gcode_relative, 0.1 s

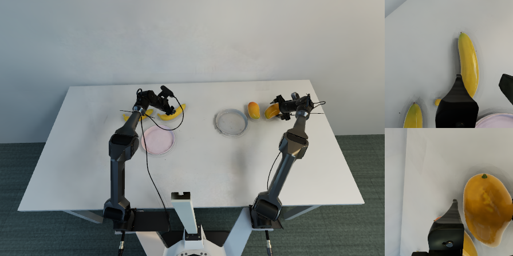R 560 -491 41, 52 27 -81, -71 -38 -59, 73. L 548 110 91, 37 -38 -85, -73 -68 -1, 57. Camera -170 -26 995, 54 1 -84, -2 -100 -3

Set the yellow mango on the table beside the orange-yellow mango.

T1 G91 G1 X0.0 Y0.0 Z0.0 A0.0 B0.0 C0.0 S73.7
T2 G91 G1 X0.3 Y-0.9 Z-3.9 A0.0 B0.0 C0.0 S58.6
